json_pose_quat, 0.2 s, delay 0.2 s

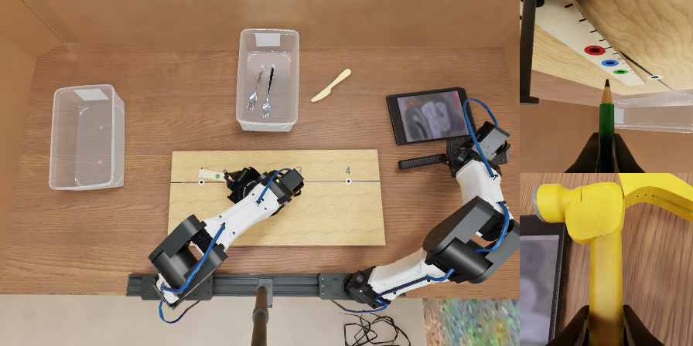R 371 -577 61, 30 -48 -83, -95 -18 -24, 23. L 303 101 95, 48 63 -61, -80 60 -1, 10. Camera 145 0 919, 20 2 -98, 0 -100 -2
{"right": {"position": [0.371, -0.577, 0.061], "rotation": [0.084, 0.714, -0.635, 0.283], "gripper": 0.023}, "left": {"position": [0.303, 0.101, 0.095], "rotation": [0.396, -0.404, 0.801, 0.196], "gripper": 0.010}}

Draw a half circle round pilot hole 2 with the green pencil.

{"right": {"position": [0.359, -0.585, 0.057], "rotation": [0.104, 0.694, -0.658, 0.273], "gripper": 0.000}, "left": {"gripper": 0.000}}
